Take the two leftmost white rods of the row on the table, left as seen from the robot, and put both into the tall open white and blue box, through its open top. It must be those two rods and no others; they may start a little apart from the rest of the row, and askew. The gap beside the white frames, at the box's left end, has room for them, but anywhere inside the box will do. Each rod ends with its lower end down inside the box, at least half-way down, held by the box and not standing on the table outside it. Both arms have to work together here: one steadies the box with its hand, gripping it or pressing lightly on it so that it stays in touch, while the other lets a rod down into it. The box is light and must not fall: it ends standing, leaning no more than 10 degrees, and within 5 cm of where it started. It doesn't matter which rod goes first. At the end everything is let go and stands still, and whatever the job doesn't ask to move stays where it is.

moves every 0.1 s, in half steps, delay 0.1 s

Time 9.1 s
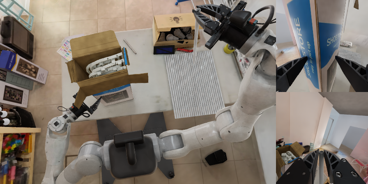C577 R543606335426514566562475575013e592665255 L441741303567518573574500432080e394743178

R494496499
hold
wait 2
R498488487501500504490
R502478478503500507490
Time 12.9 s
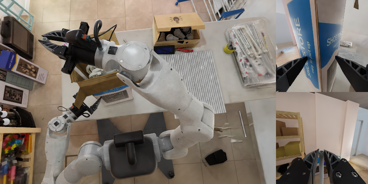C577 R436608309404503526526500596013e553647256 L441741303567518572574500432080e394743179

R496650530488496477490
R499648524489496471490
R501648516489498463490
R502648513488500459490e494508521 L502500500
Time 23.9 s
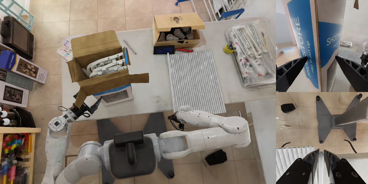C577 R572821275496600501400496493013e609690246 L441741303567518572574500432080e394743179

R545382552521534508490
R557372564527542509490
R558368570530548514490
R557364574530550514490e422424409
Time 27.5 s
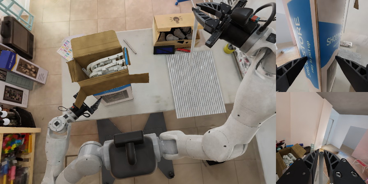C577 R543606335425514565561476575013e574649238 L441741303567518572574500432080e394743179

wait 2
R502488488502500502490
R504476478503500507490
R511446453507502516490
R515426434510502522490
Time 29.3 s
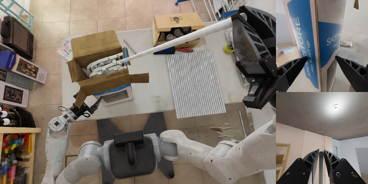C577 R525546284424453546553498585013e572649226 L441741303567518572574500432080e394743179

R347522544492476488490
R340526538494480487490
R352530528497484485490e457486555
R359536522497486483490e460492557
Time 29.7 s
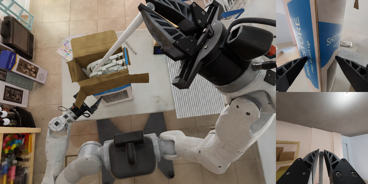C577 R499550289416460536540497591013e565645233 L441741303567518572574500432080e394743179

R379540515497486485490
R383548516497492483490
R385554514498494481490
R387558517496494479490e454498536
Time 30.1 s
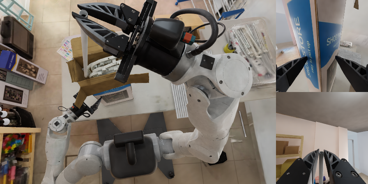C577 R472559292409471529532495595013e556644242 L441741303567518572574500432080e394743179

R394564530494496478490e457500543
R404568543491498482490
R409584550489500482490
R414594542489500482490
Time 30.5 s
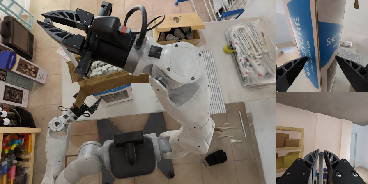C577 R455570298406484529530495595013e549644247 L441741303567518572574500432080e394743179

R426610545489498482490
R434620544489498484490e519508528
R453634544489500484490e539512532
R466638536489496486490
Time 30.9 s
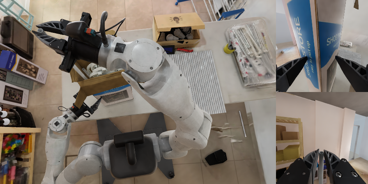C577 R440593306404497529529498596013e549645251 L441741303567518572574500432080e394743179

R483642533489496484490
R488648528489496482490
R495650524490496478490
R499652518489496473490
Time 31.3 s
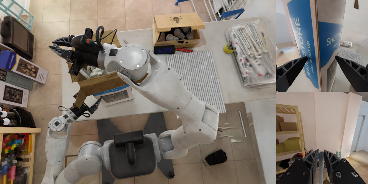C577 R436625312404513525525501597013e556647255 L441741303567518572574500432080e394743179

R501650515488498465490
R502650509488500459490e496506520 L500500500
R501646504489500453490e478504520
R500648500488500447490
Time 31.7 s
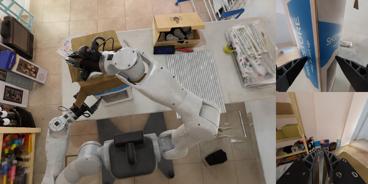C577 R436652313410537522525502597013e557648258 L441741303567518572574500432080e394743179

R498636502488500447490
R498626502488500449490
R497608504488500455490
R495596503492500460490
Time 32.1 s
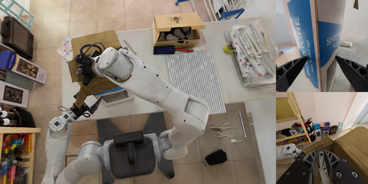C577 R437677313429569517525502597013e547648260 L441741303567518572573500432080e394743179

R497572504496500471490e437498488
R498556502496500479490e445496477
R500532500501502486490
R498520500502500490490
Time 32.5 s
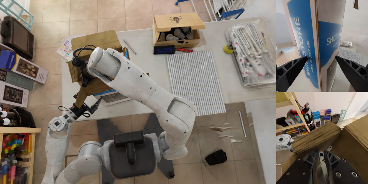C577 R437691313443581513525502597013e536648260 L441741303567518572574500432080e394743179

R502510502
R502506502e486498487
R502504502e488496488
hold
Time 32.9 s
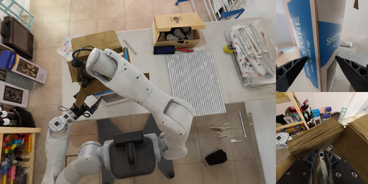C577 R437692313445583513525501597012e534648259 L441741303567518572574500432080e394743179

hold
hold
hold
R500500500500502500514
R500500500500500500511
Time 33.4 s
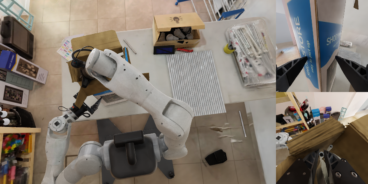C577 R437692313445583514525501597013e533648258 L441741303567518572574500432080e394743179

R500502500500500500508
hold
hold
hold
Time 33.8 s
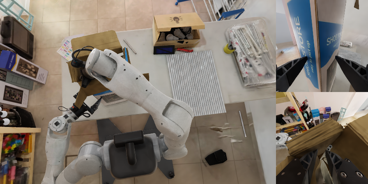C577 R437692314445583514526501597022e533648257 L441741303567518572574500432080e394743179

R502496498
R504488499
R512472500
R514458503e486494477
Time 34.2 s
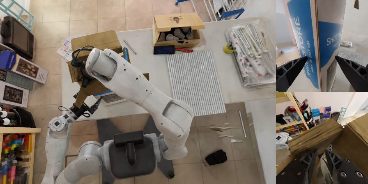C577 R438691313446583514526501597022e533647257 L441741303567518572574500432080e394743179

R520438504e483492470
R525430507
R531424506505502505500
R535424507504504509500 L496500499
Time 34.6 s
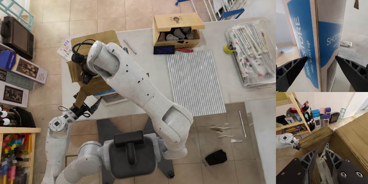C577 R442680314446583513525501597022e532646254 L441741303567518572574500432080e394743178

R544426506504506511500e516488469 L487500491
R546430507506506513500e516488460 L479500484
R540444504508506512500 L467500473
R535454499506504511500 L455502467
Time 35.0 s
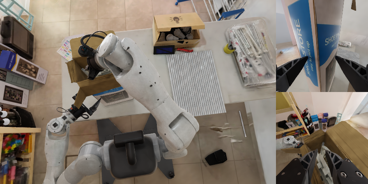C577 R451665315439577518529500596022e536645249 L438741299568517571572500431080e397744176

R526468501503504507500 L462502474
R518478501503502507500e493496474 L473502483
R508490502e486496477 L485502491
R502498498 L490504498
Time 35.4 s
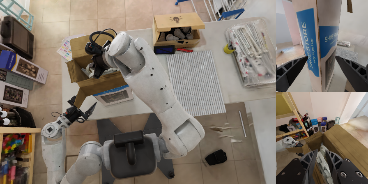C577 R455661315436574520530501595022e538644245 L434741295567517572573500432080e400744172

L494504501
L494502501
L496502501
L496502501
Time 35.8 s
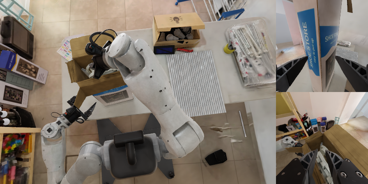C577 R455661315436574521531500595022e537643244 L433741295567517572573500432080e401744171

L496502501
L496502501
L496502501
L496502501
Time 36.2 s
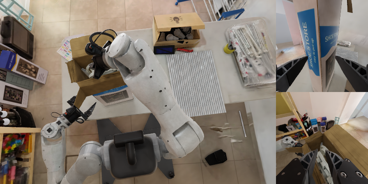C577 R455661315436574521530500595022e537643244 L433741295567517572573500432080e401744171

hold
hold
hold
hold
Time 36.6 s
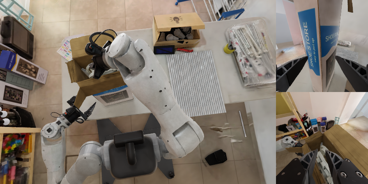C577 R455661315436574521530500595022e537643244 L433741295567518572573500432080e401744171

hold
hold
hold
hold
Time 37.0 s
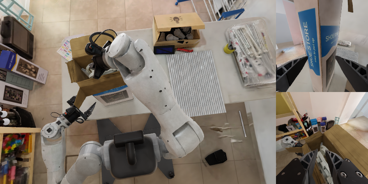C577 R455661315436574521530500595022e537643244 L433741295567518572573500432080e401744171

done
